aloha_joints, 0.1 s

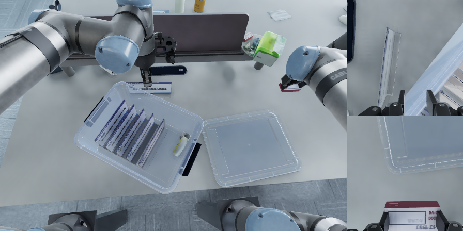R joints -102 -89 -113 -60 91 -192, 456 -530 209, 14 -1 -99, 0 100 -1, 62. L joints -107 -102 -95 -73 90 67, 502 16 212, 0 0 -100, -99 -11 0, 32. Camera 107 -30 757, 41 -7 -91, -7 -100 4
[-1.864, -1.781, -1.661, -1.268, 1.572, 1.163, 0.37, -1.780, -1.556, -1.971, -1.049, 1.591, -3.344, 0.71]

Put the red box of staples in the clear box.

[-1.843, -1.849, -1.578, -1.283, 1.572, 1.348, 0.36, -1.504, -1.291, -2.144, -1.151, 1.499, -2.747, 0.25]
